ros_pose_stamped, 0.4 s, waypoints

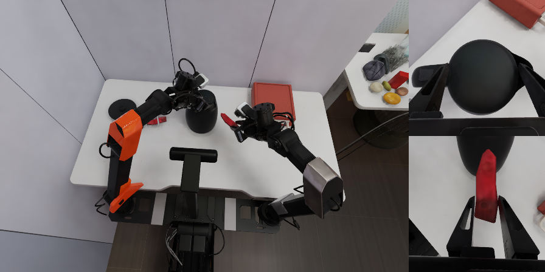R 270 -126 221, 54 54 -65, 71 -71 0, 29. L 401 3 216, 60 -51 -62, -70 -70 -11, 92. Camera -181 -24 961, 47 2 -88, 7 -100 2
right_pose: {position: {x: 0.2696, y: -0.1258, z: 0.2210}, orientation: {x: -0.839, y: -0.347, z: -0.387, w: 0.160}}
right_gripper: {position: 0.0287}
left_pose: {position: {x: 0.4010, y: 0.0033, z: 0.2160}, orientation: {x: 0.821, y: -0.367, z: 0.420, w: 0.121}}
left_gripper: {position: 0.0921}

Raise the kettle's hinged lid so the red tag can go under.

right_pose: {position: {x: 0.2695, y: -0.1258, z: 0.2210}, orientation: {x: -0.839, y: -0.347, z: -0.388, w: 0.160}}
right_gripper: {position: 0.0000}
left_pose: {position: {x: 0.4013, y: 0.0063, z: 0.2068}, orientation: {x: 0.824, y: -0.369, z: 0.413, w: 0.117}}
left_gripper: {position: 0.0942}
